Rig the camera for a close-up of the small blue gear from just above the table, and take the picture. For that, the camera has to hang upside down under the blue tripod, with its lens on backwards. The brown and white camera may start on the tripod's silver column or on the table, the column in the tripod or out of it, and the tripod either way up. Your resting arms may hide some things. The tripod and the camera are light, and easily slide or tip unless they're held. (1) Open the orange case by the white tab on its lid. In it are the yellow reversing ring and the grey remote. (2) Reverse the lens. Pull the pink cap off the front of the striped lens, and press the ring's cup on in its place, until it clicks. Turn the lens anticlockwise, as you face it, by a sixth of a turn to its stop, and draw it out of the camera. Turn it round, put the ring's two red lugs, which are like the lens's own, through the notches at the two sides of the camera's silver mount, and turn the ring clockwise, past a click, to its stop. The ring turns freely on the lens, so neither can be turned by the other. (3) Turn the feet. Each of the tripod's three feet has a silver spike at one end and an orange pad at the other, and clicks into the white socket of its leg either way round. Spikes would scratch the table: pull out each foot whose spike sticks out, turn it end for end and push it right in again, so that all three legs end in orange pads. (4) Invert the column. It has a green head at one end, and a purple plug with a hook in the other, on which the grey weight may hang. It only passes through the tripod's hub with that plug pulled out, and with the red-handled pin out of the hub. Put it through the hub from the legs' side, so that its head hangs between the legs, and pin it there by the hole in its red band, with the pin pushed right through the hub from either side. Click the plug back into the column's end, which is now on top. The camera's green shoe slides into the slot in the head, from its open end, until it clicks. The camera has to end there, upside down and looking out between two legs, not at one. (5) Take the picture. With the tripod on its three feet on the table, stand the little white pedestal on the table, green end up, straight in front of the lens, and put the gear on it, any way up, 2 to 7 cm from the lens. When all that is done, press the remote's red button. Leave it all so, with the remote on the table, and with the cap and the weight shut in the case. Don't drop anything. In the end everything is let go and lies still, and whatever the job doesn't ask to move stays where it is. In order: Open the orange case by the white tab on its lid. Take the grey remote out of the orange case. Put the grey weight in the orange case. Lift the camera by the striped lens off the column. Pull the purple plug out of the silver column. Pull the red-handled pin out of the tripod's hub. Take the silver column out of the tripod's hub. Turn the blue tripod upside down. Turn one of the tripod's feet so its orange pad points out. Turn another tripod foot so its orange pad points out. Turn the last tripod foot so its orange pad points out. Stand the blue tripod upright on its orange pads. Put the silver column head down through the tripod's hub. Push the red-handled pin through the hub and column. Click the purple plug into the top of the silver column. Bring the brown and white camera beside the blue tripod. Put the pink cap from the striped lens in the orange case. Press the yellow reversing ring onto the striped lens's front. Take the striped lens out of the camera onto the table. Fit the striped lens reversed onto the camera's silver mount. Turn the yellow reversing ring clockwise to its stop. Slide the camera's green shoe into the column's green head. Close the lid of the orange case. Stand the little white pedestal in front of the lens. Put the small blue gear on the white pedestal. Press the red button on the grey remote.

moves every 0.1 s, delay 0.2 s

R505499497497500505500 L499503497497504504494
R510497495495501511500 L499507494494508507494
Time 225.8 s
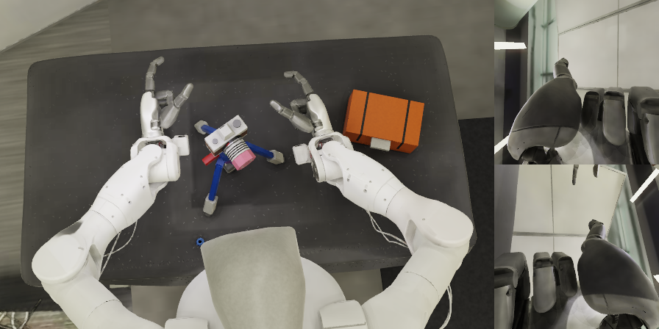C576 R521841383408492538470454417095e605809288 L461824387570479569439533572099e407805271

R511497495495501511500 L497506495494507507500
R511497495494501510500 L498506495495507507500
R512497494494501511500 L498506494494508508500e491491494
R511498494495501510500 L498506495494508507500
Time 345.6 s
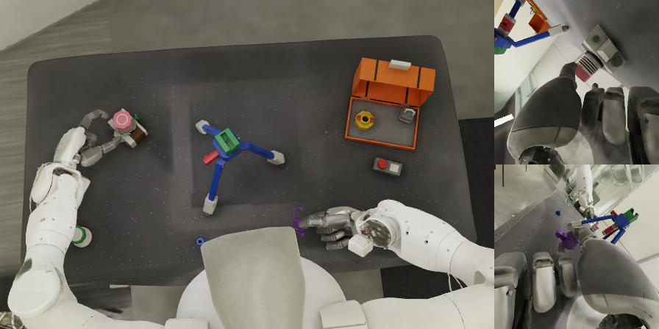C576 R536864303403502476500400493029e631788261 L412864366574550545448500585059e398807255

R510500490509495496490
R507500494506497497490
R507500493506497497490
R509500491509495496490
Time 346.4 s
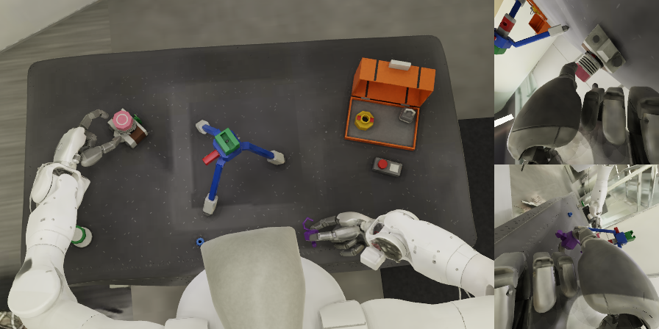C576 R543864296407518467493405469029e633782253 L412864366574550545448500585059e398807255

R511500490510495496490
R507500494506497497490
R508501497506496496490
R512501498509494493490
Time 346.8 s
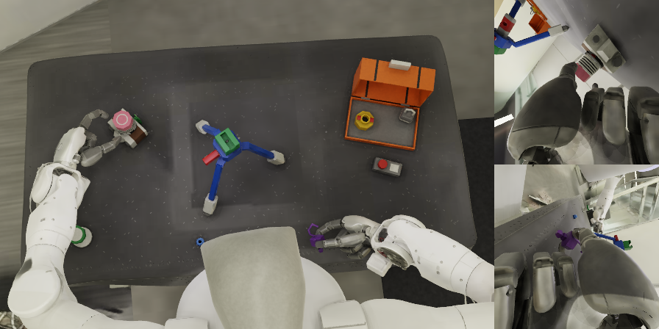C576 R547864293411527464490410458029e634779249 L412864366574550545448500585059e398807255

R511500499508495494490
R510501503507495494490
R510502507506494493490
R511502509506494492490
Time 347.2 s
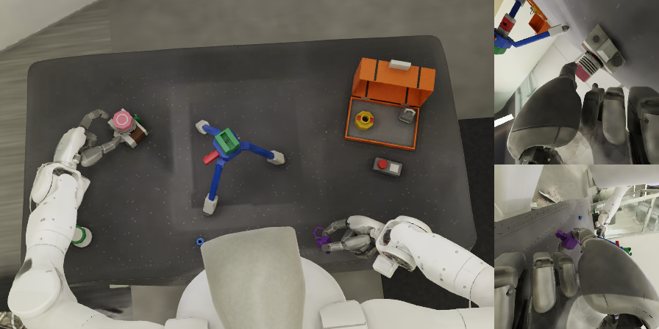C576 R551865293417539460486417446029e635777247 L412864366574550545448500585059e398807255

R507501506504497495490
R506501506504497495490
R509501509505495493490
R510501510505495492490
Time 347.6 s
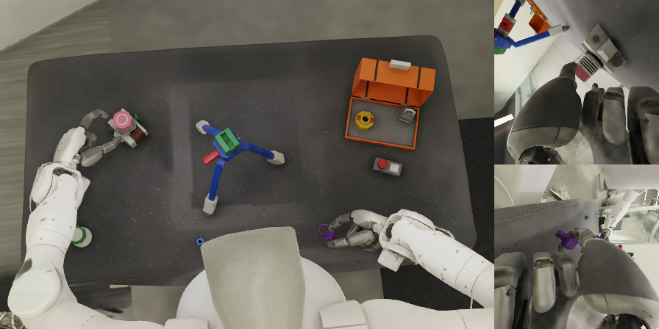C576 R555865296424550458482422440029e635777246 L412864366574550545448500585059e398807255

R508501509504496494490
R507501509504495494490
R509502510505495492490
R509502510505495492490
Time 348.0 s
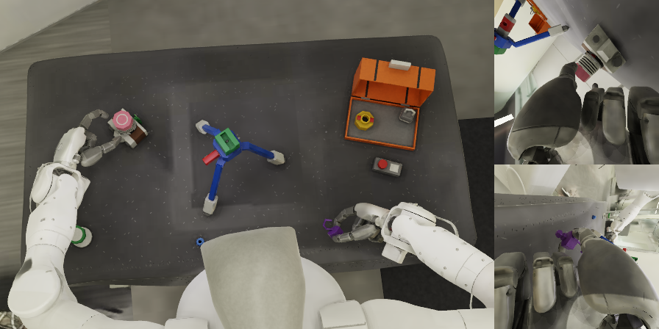C576 R559866300433560456479428433029e635777247 L412864366574550545448500585059e398807255

R508501508504496494490
R508501509504496494490
R509502510505495493490
R509502510505494492490
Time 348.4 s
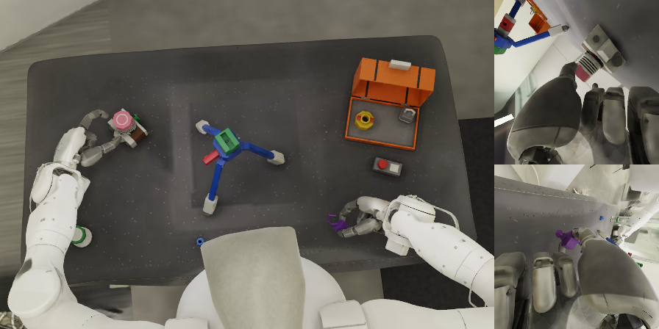C576 R563867304443569457476435427029e635778248 L412864366574550545448500585059e398807255

R508501508504495493490
R508501509504496494490
R509502510505495493490
R509502510505495492490
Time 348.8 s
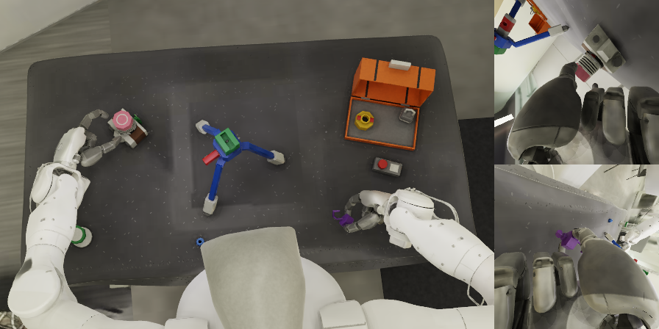C576 R567867307453578458476443422029e634778249 L412864366574550545448500585059e398807255

R507501509504496494490
R508501509504496494490
R509502509505495493490
R509502510505495492490
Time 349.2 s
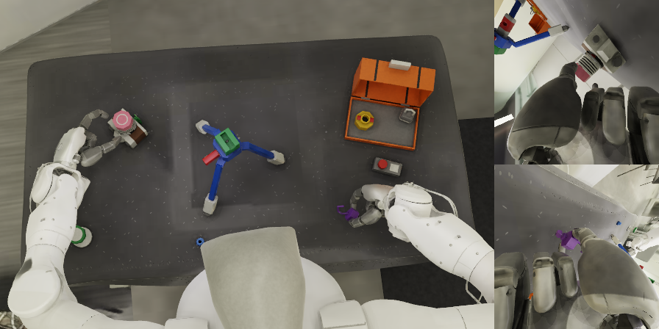C576 R570868311465585460476451416029e634779250 L412864366574550545448500585059e398807255

R508501509504495493490
R508501509504495494490
R509502510505495493490
R509502510505495493490
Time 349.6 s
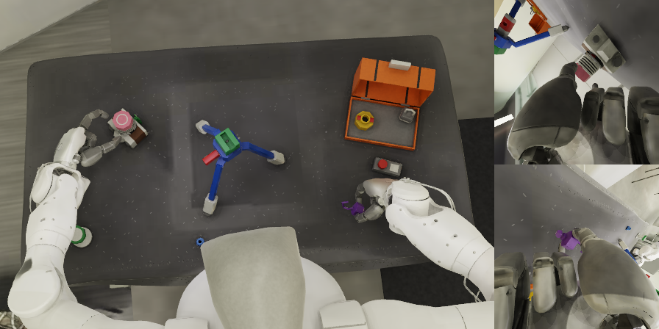C576 R574869315477590464478459412029e634779252 L412864366574550545448500585059e398807255

R507501508504496494490
R507501509504496493490
R509501510505495492490
R510502510505495493490
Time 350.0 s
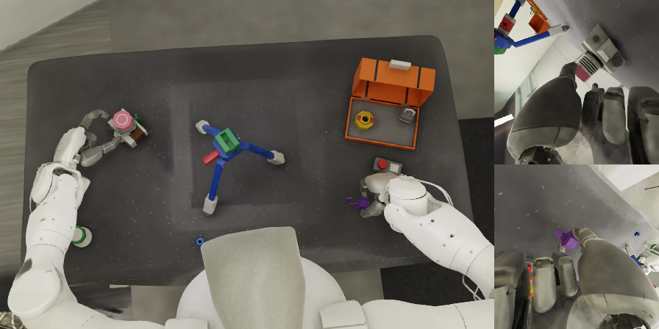C576 R578870319489594469480467408029e634780253 L412864366574550545448500585059e398807255

R508502508504496494490
R507502508504496494490
R508502508504495494490
R507502508504496494490
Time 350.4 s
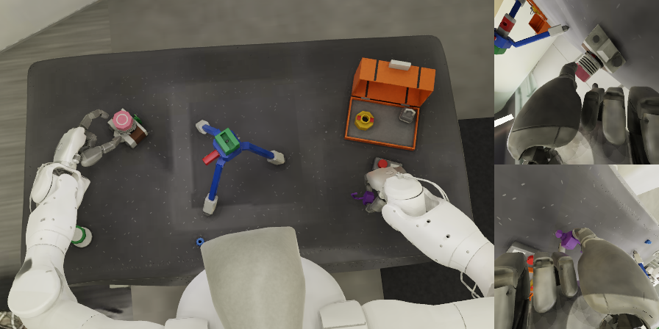C576 R582870323500597475483476404029e633781254 L412864366574550545448500585059e398807255

R506502507503497495490
R505501505502497496490
R504503504502497497490
R503505504502498497490
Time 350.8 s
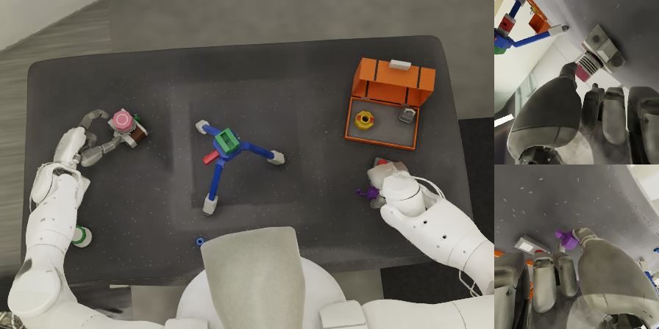C576 R585871326509598480487481403029e633782255 L412864366574550545448500585059e398807255

R502506503502499498490
R502505502501499498490
R502504502501498498490
R502503502
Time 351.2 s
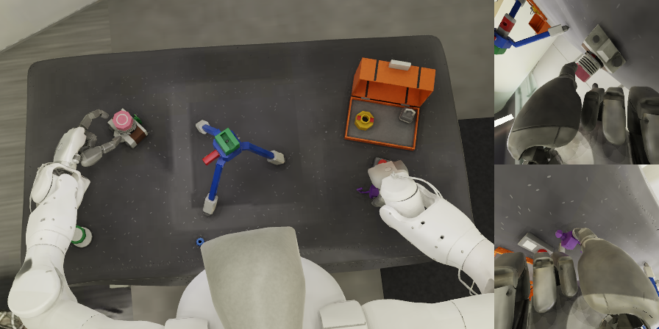C576 R586873327513598483488484402029e633782256 L412864366574550545448500585059e398807255

R501504501
R500504500
R499504500
R499504500
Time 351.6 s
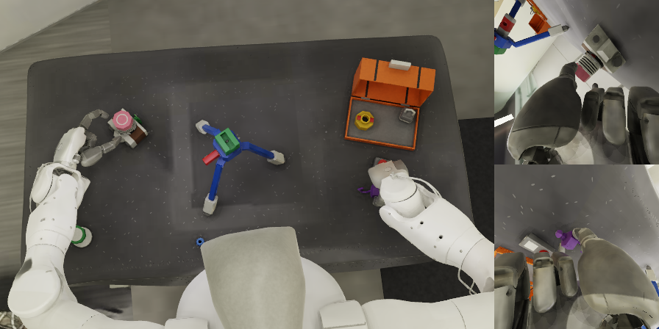C576 R586874328514598483489485402029e633783257 L412864366574550545448500585059e398807255

R499504500
R500504500
R500504500
R500504500
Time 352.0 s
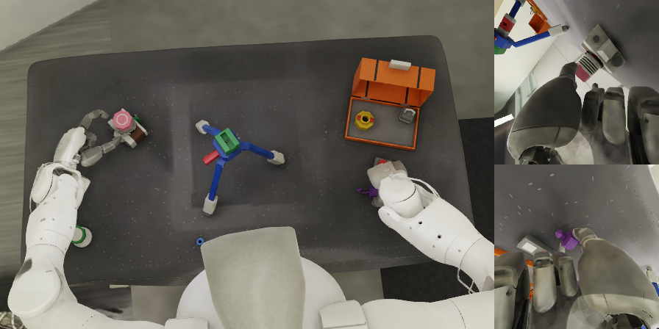C576 R586876328514598483489485402029e632783258 L412864366574550545448500585059e398807255

R500504500
R500504500
R499503500
R499503500
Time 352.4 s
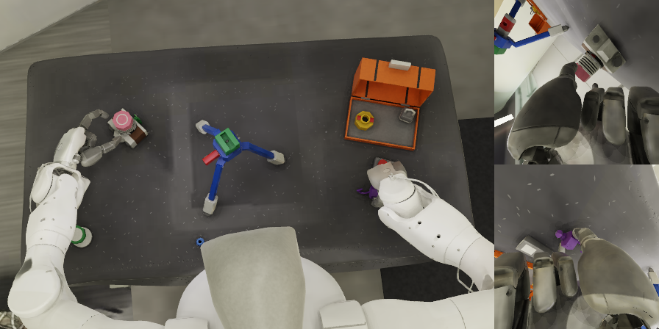C576 R587878328514598483489485402029e632784258 L412864366574550545448500585059e398807255

hold
hold
hold
hold
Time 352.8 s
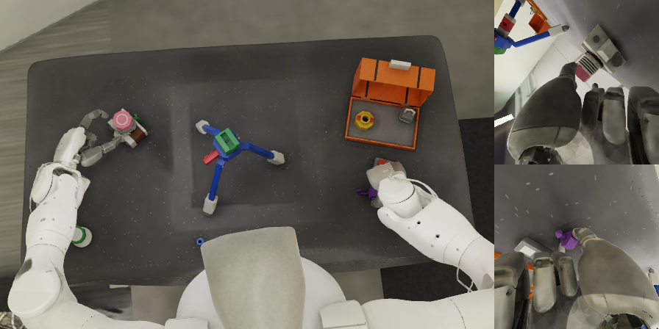C576 R586878328514598483490485402029e632784259 L412864366574550545448500585059e398807255

R500500500500500499526
R500500500500500499526
R500500500500500500517
hold
hold
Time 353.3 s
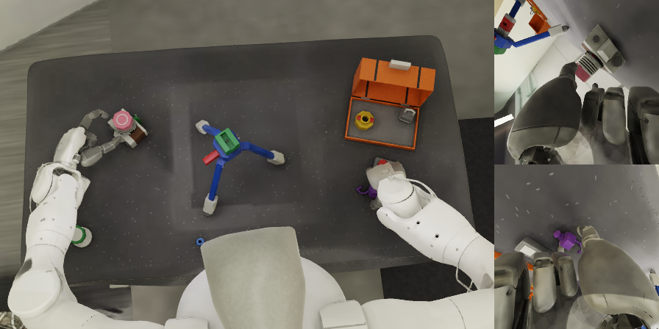C576 R586878328515598483489485402050e632784259 L412864366574550545448500585059e398807255

hold
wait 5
R499497501 L496496497498501498479
R499494501 L492493495497501497479
R499493501 L490490494497501496491
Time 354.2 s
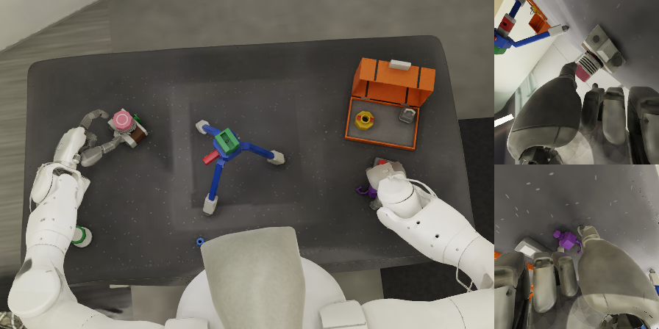C576 R586878328514598483489485402051e632784259 L411864366575550544448502586049e397806255

R499493501 L491491494496501496500
R499493501 L490491494496501496500
R499493501 L490491494496501496500
R499493502 L490491494497501497500
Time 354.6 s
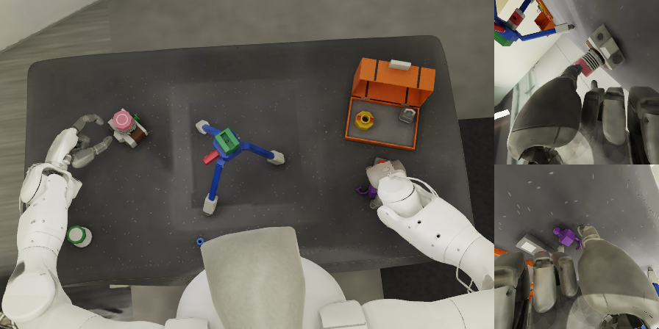C576 R586875328514598483489485402051e632783258 L407860363578548540450510586038e395804253

R499491502 L498491494495502497500
R499488502 L506491493493503496500
R498487502 L508491493492502495500
R498489502 L507492494492502496500
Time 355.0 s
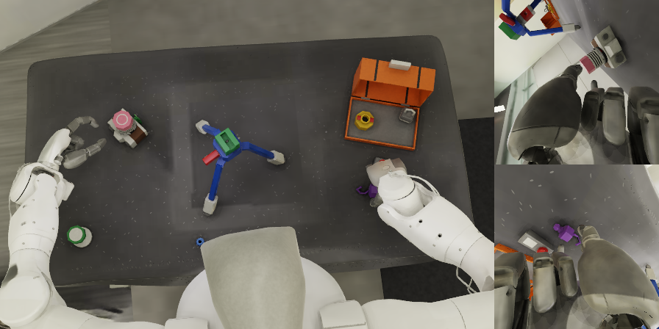C576 R585871329514598483489485402051e632783257 L407857360582547534453519586038e394801251

R499494501 L509492495492502497500
R500498501 L511493495493502497500
L511494495493502497500
L511494496492502497500
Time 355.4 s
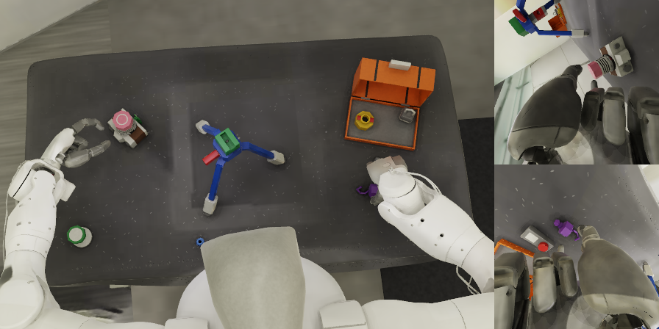C576 R585869329514598483489485402051e633782257 L411854358585546526457532585038e392798250

L509494497494502498500
L509494496494502498500
L511494495493502497500
L511494496493502497500
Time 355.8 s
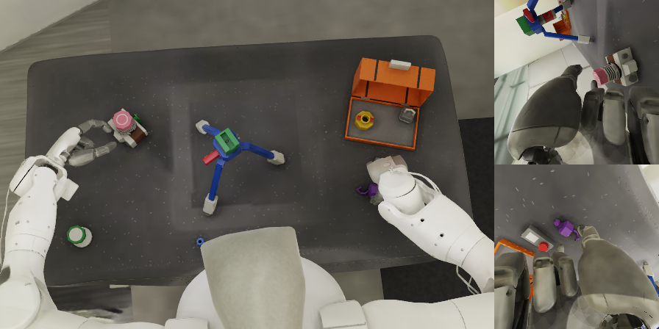C576 R585869329514598483489485402051e633782257 L415852356588545518461542582038e391796249

L511494496493502497500
L510495496494501498500
L510495496494501498500
L511494496493502497500
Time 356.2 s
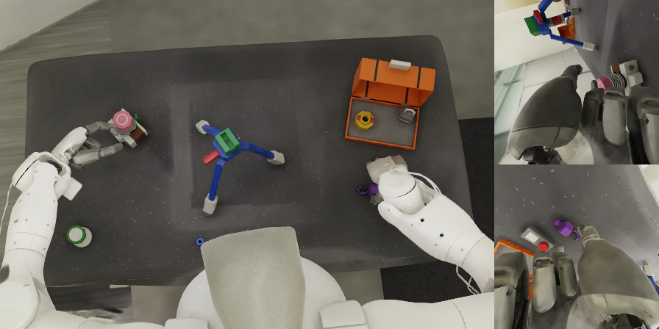C576 R585869329514598483489485402051e633782257 L420849354590543512465552578038e391795249

L511493496493503497500
L512494495493502497500
L510495496494502498500
L510495496494502498500
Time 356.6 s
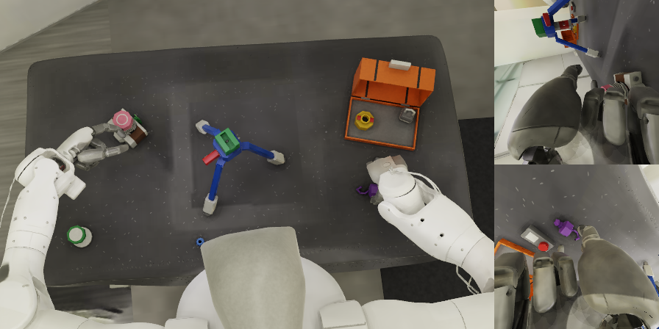C576 R585869329514598483489485402051e633782257 L425847352592539505470561573038e391794250

L512494496493502497500
L512494496492502497500
L512494496492502497500
L510494496494502498500
